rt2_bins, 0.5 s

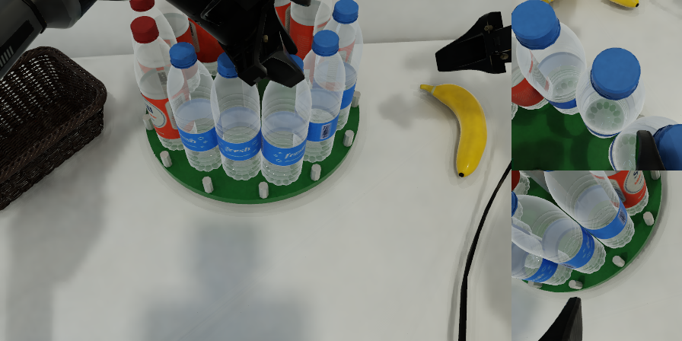R 349 -225 251, 43 52 -73, 43 -83 -34, 100. L 344 -16 256, 5 -62 -78, -99 -10 1, 35. Camera -8 10 587, 54 3 -84, -1 -100 -4

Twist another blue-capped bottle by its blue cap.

0 128 128 128 128 128 128 0 126 132 116 132 130 126 134
